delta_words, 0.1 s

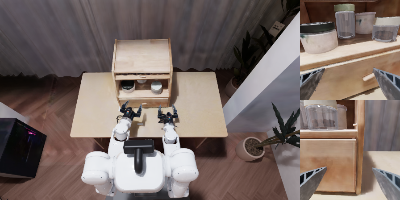R 112 1252 597, -8 12 99, 100 3 8, 86. L -124 1188 588, 28 28 92, 95 5 -30, 86. Camera 1350, -1 89 46, 100 1 0

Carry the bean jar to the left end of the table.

L right 29 up 14 away 1 tipnear 2 cw 4
